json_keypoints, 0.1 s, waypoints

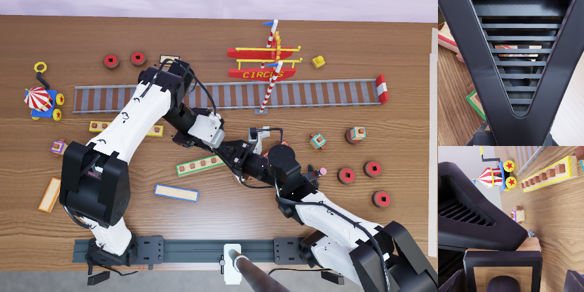R 251 1 157, 46 84 -28, -14 -24 -96, 47. L 264 19 159, -34 -62 -70, -87 49 0, 30. Camera 40 21 912, 28 -2 -96, 0 -100 2
{"right": {"points": [195.1, -100.2, 190.5, 255.3, 8.9, 189.2, 245.9, -7.2, 124.9]}, "left": {"points": [305.5, 93.7, 243.4, 242.3, 31.5, 158.7, 286.3, 6.9, 158.9]}}

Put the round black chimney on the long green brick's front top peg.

{"right": {"points": [198.1, -99.4, 193.4, 258.5, 9.6, 193.8, 249.2, -5.6, 129.2]}, "left": {"points": [305.3, 93.2, 243.5, 255.0, 23.9, 158.9, 272.4, 14.1, 158.9]}}
